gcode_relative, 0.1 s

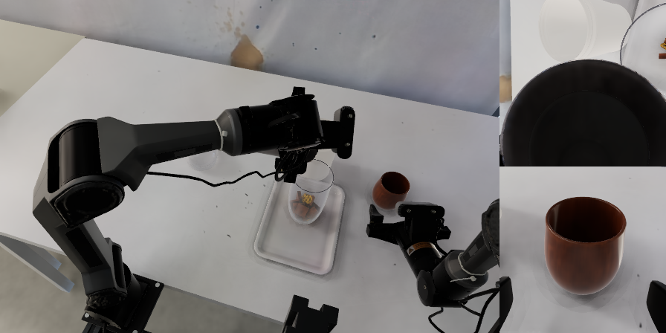R 338 -204 56, 88 23 -42, 26 -97 1, 99. L 320 48 235, 60 8 -80, -79 -13 -60, 79. Camera -125 1 727, 58 18 -80, 29 -96 0

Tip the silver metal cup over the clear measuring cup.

T1 G91 G1 X0.6 Y0.1 Z0.1 A0.0 B0.0 C0.0 S99.8
T2 G91 G1 X-0.2 Y0.1 Z-0.6 A0.2 B-0.1 C0.2 S66.8
